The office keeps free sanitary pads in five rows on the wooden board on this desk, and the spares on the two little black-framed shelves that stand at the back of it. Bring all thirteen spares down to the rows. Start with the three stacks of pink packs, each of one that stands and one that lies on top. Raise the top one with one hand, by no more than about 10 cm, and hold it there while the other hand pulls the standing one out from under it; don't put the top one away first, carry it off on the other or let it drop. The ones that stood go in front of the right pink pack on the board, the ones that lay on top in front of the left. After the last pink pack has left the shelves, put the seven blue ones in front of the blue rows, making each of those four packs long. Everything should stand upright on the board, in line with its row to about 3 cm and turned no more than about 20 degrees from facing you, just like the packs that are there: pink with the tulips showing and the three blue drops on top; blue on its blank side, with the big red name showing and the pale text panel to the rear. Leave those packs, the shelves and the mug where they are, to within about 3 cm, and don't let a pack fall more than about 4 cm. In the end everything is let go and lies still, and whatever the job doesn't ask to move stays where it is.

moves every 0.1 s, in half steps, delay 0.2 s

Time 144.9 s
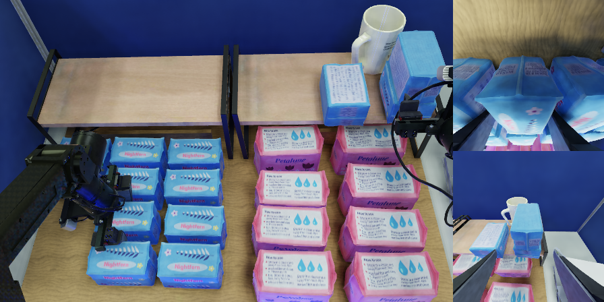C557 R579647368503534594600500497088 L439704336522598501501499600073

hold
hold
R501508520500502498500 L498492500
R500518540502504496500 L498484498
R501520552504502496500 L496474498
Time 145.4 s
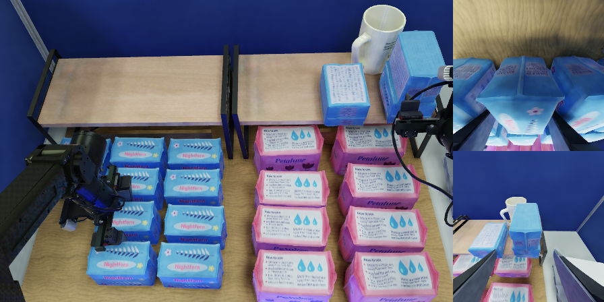C557 R580648369504534594600500496088 L439704336522598501501499600073

R499512556506500498500 L494468500
R501502552506500498500 L490464499
R501502544 L490464497
R500500534 L492466496500502500516
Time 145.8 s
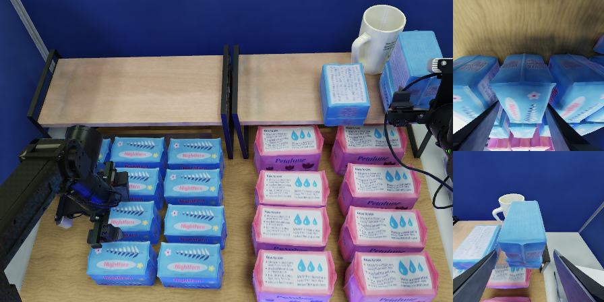C557 R580653377506534594600499494088 L438700336522598501500499600073

R497500526 L494466498500502500516
R497496518 L494468498500502500508
R497494512 L494470498
R498492506504498500460 L510454503510498493500
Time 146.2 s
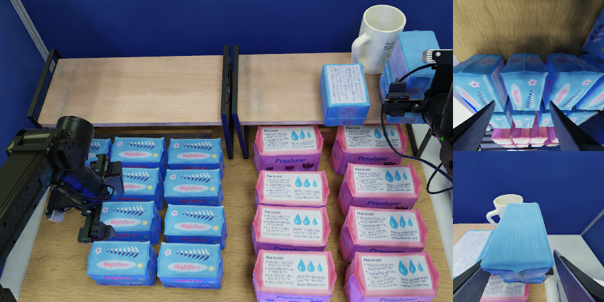C557 R581655384507534594600499493088 L437692336521598501501499600088

R498492504504498500460 L525436511519494489500
R496494504502498500460 L560414527537488478500
R496494502502498498460 L586406537546484469500
R496474496502498498460 L599402544554482461500
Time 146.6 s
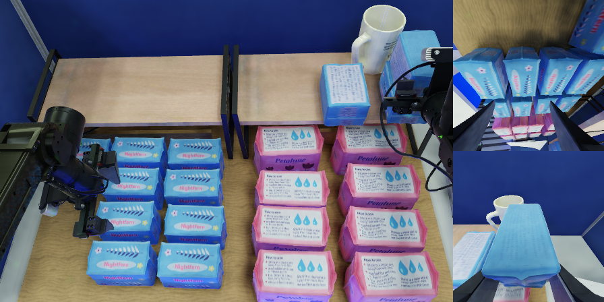C557 R581655385506533594600499494059 L439682337525596510498490599088

R497456488502500500460 L597402547554480459500
R496454472502500500460 L581414543546484463500
R498460458 L566426536538488468500
R495480448 L535460524521492481500
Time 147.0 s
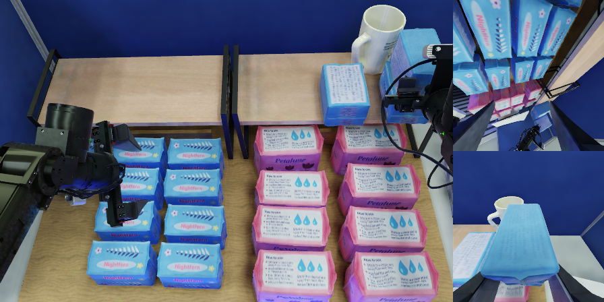C557 R581652384506534594600499494057 L456665343541581543483461590088

R493494442500498502490 L515480515510496491500
R469490454497494516490 L503494510
R448478467494488530490 L500496508
R409474477485482553490 L500496508
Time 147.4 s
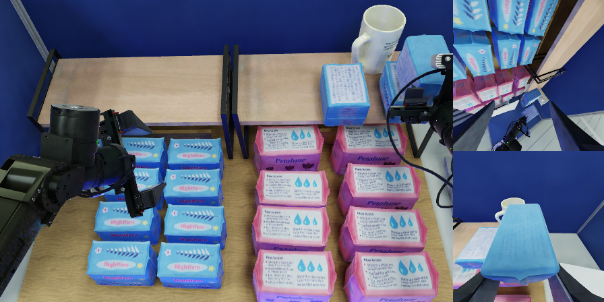C557 R580648375506534594600500494057 L462659346547571553475453585088

R385468483478478567490 L502496508
R363476484467476580490 L502496506
R357492482455476585490 L500498504
R357512480443480583490
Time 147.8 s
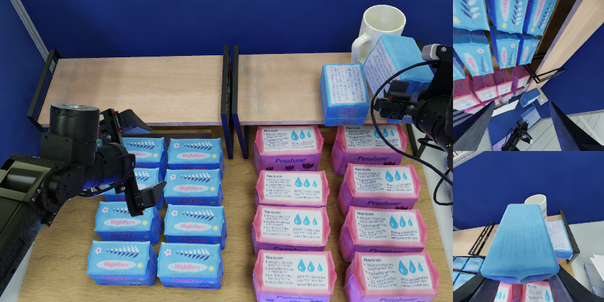C557 R563642371483541589594533503057 L462658346547570554474452584088

R359518478436482580490
R364528474428486574490
R368532468424488568490
R372538463417490561490
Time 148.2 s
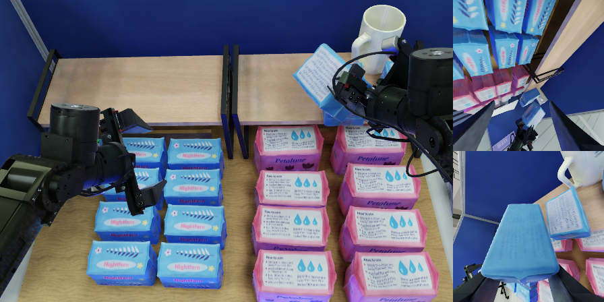C557 R536645369449552569566575492057 L463658346547570554474452584088

R371538459413490557490
R367538460415488549490
R366536462420486543490
R370534463428486534490
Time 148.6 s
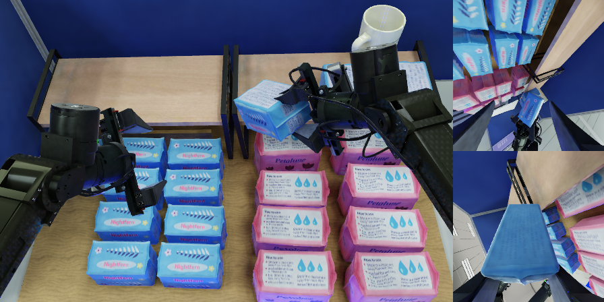C557 R512654364426556537537580453057 L463658346547570554474452584088

R376534467432484530490
R400528474443486525490
R423524478453488521490
R459506486475492513490
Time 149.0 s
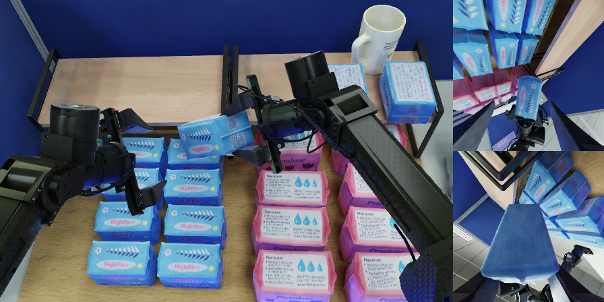C557 R489662360414550510527562427057 L463658347547570554474452584088

R485492491490496509490
R496484494498496504490
R498486494
R500490492
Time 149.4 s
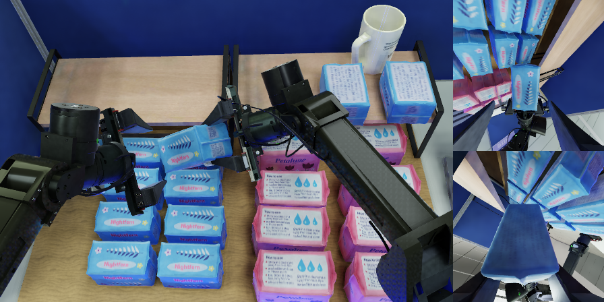C557 R479667358410544498526548416057 L463658347547570554474452584088

R499496490
R500496492
R500496496
R500496498
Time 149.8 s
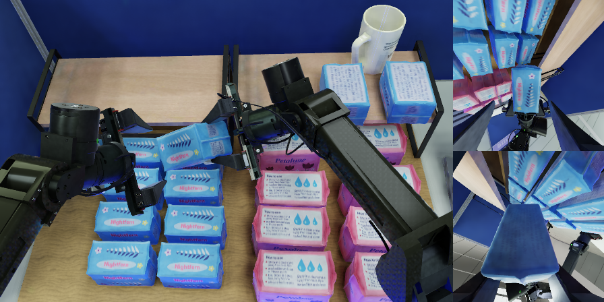C557 R479666358410543497526548416057 L463658347547570554474452584088

hold
hold
hold
hold
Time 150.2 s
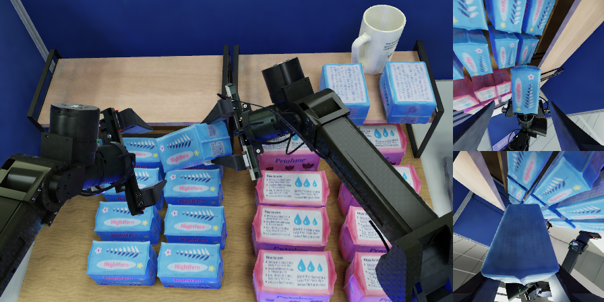C557 R479666357410543496527548417057 L463658347547570554474452584088

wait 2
L513512515500500504500
L524524529500500508500
L528536532500500506500
L524536533
L522532531
L522534527
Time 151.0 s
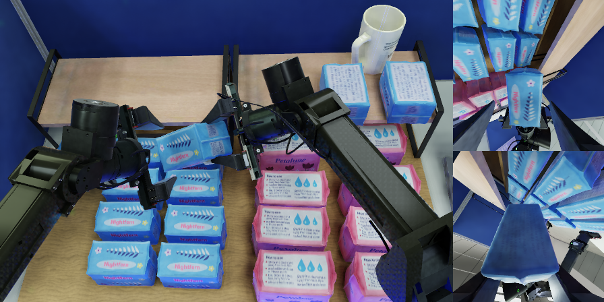C557 R479665357410543496527549417057 L467663352545571554476451584088

L517528519
L513522515
L507514510
L504510506
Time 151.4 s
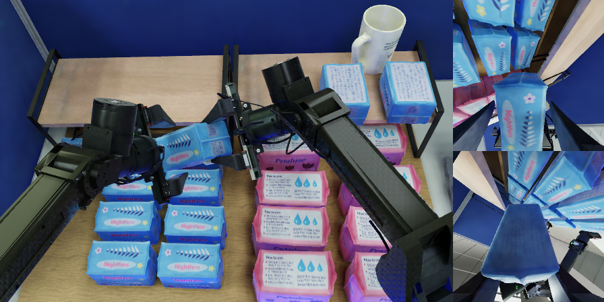C557 R479665357410543496527549417057 L470669356545571554476451584088

L502506502500498502460
L502506500500498502460
L502504500500500500460
L500502500500500500460
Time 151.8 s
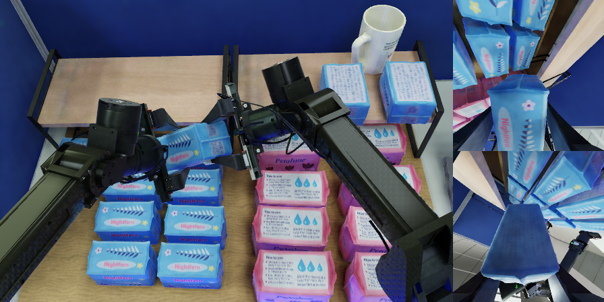C557 R479665357410543496527549417057 L471670358545571555476451584074

L500502500500500500460
L500502500500500500460
L498502500500498500460
R500500498500500500532
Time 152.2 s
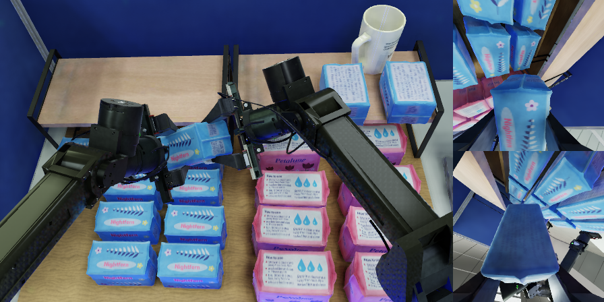C557 R479665358410543497526549417057 L471670357545571554476451584058

R498500498500500500532
R498500498500500500526
R502498502500502500508
R504498504
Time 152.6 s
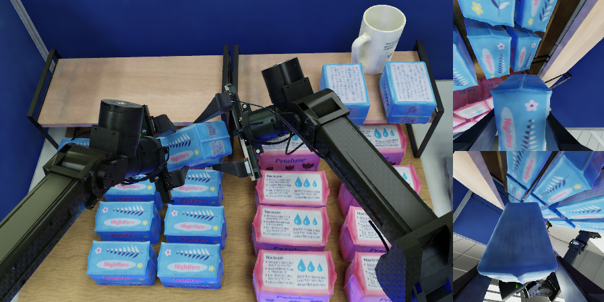C557 R479666357410543496527548417084 L471671357544571554476451584058

R504498504
R502496502
R530486502
R560474503
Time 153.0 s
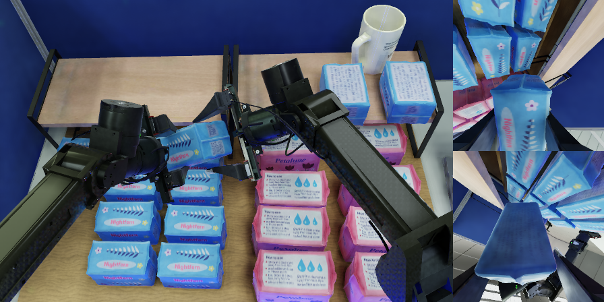C557 R479666357410542496527548417088 L471671357544571554476451584058

R588464501502500498500 L470500502495500510490
R596462498504500498500 L440504503487500521490
R586484501525502483500 L398510502476500535490
R575504508546506469500 L374520495469502546490
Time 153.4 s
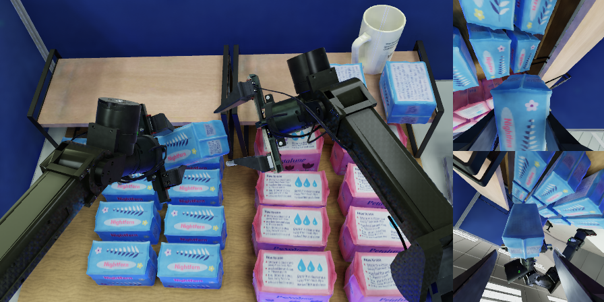C557 R491660358410543498525549417088 L468670358542573554476452584058

R571526516567508452500 L357524488463504550490
R576536528581510443500 L355524482461506550490
R578536536587508437500 L355522478459506548490
R581532541586508433500 L354520476459506546490
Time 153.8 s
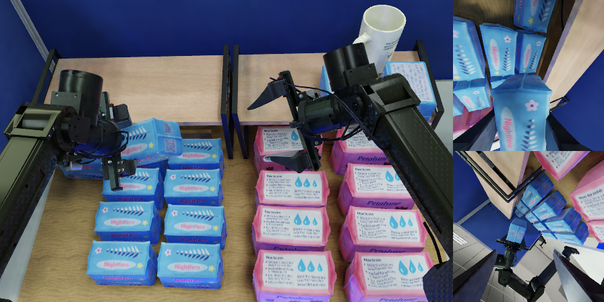C557 R507660359421559517535566433088 L444671360519589540486462591058

R581528541586508431500 L356518472456508545490
R581524541584508429500 L360516470456508543490
R580516539584508427500 L390528470460508534490
R582512537582510425500 L418542471465506526490
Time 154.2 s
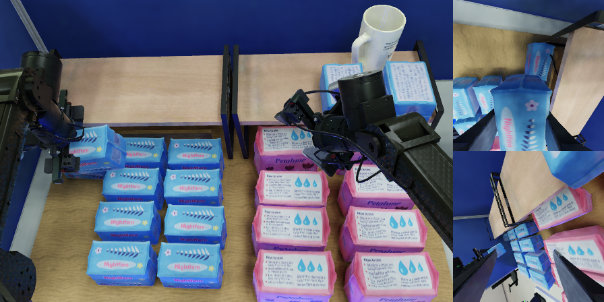C557 R522666364450568554563571468088 L416672359494598519496481598058

R580504531578512425500 L459568478479506513490
R578498528576512426500 L483586487488504507490
R573490520568514430500 L496586496
R569486514562516434500 L496574502
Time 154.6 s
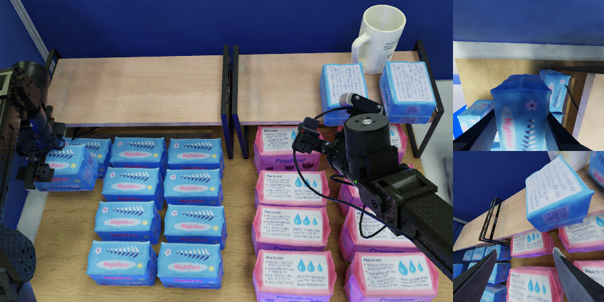C557 R535670367478553582587548492088 L403680356481598503499497600058

R554482507551514447500 L496558500
R544486503540512458500 L496546498
R526492503521508475500 L496532496
R512494503509506487500 L496524496
